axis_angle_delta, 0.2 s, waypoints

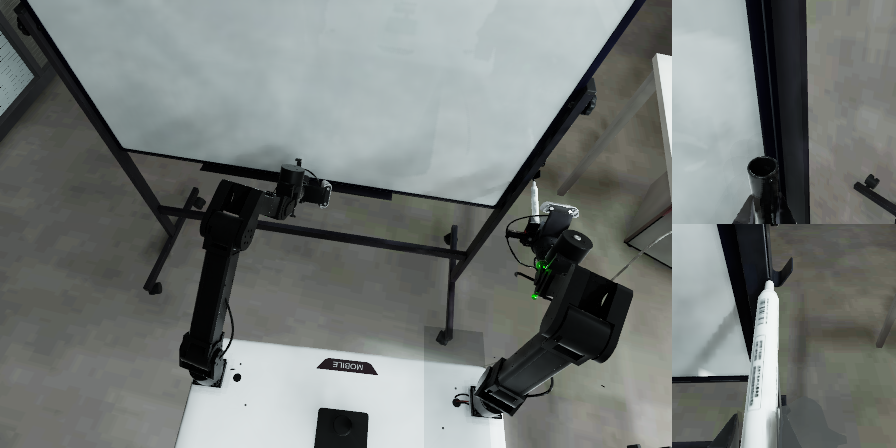R 427 -436 101, 93 -5 -37, -7 -100 -4, 15. L 572 187 -31, 78 -5 -62, -61 11 -78, 12. Camera -159 25 980, 51 3 -86, 10 -99 2

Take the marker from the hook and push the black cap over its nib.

right position: -2.2 1.0 0.9; rotation: -0.31 -0.84 0.45 3.3; gripper: 0.0
left position: -1.0 -0.7 2.0; rotation: 0.64 -0.59 -0.50 4.4; gripper: 0.5
